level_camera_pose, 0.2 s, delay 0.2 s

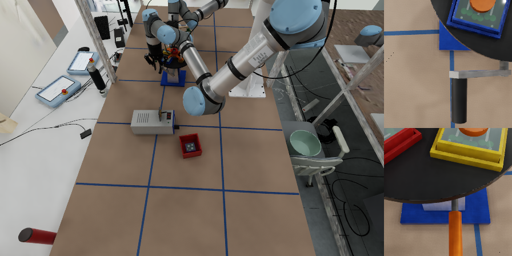R -129 892 1329, -3 89 -45, -100 0 7, 14. L -195 786 955, -1 100 -1, 100 1 -6, 30. Camera 1048, 1 83 55, 100 -1 0
R468723582497589455400500507014 L451696489499600499600501494030

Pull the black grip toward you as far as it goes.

R468723582497589455400500507000 L452701496499600500600501493030
